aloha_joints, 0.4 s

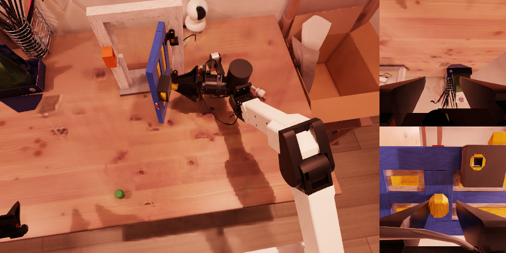R joints 12 145 103 43 -67 89, 553 -28 153, 20 98 2, -1 -1 100, 37. L joints 38 54 39 -30 28 25, 269 402 171, 77 1 -64, 0 100 1, 56. Camera 152 -4 752, 40 -7 -91, -16 -99 0
[0.655, 0.943, 0.680, -0.526, 0.495, 0.437, 0.64, 0.206, 2.530, 1.797, 0.748, -1.166, 1.557, 0.42]

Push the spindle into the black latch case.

[0.655, 0.943, 0.680, -0.526, 0.495, 0.437, 0.63, 0.204, 2.532, 1.798, 0.726, -1.169, 1.555, 0.45]
